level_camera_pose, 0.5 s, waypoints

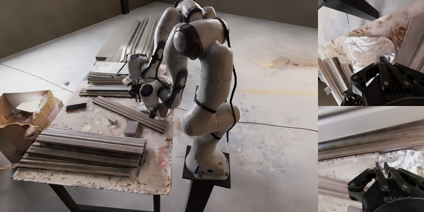R -150 882 1058, 0 100 0, 98 0 -20, 20. L -15 866 904, 14 88 44, -35 46 -81, 0. Camera 901, 0 66 75, 100 0 0
R462720514500600500598500480020 L496717476514588544465546419000

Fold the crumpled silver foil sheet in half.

R462721515500600500598500479018 L496717476514589544465546418000
